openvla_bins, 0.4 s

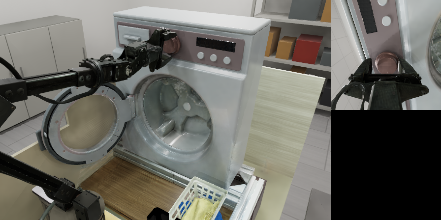R 6 -150 611, 55 -45 70, -15 78 61, 50. Camera 599, 0 -87 -50

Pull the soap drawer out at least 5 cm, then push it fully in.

92 125 138 133 118 107 178
